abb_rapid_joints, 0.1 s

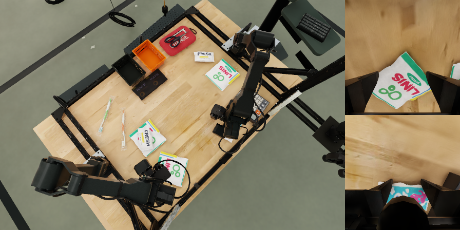R joints 34 128 94 -57 -1 108, -233 -118 16, 1 -2 -100, 27 -96 3, 64. L joints -57 88 49 -46 -6 -50, -206 308 61, -1 -14 -99, 99 -12 1, 77. Camera -198 199 888, 18 -17 -97, -67 -74 0
T_ROB_R: MoveAbsJ [33.8,127.6,93.7,-56.9,-1.1,108.0], vmax, fine, tool0;
T_ROB_R: g_MoveTo 63.6;
T_ROB_L: MoveAbsJ [-56.9,88.0,48.8,-46.4,-5.9,-50.5], vmax, fine, tool0;
T_ROB_L: g_MoveTo 77.1;

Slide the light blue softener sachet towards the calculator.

T_ROB_R: MoveAbsJ [32.8,125.4,94.1,-59.0,-0.9,106.1], vmax, fine, tool0;
T_ROB_R: g_MoveTo 59.5;
T_ROB_L: g_MoveTo 77.9;
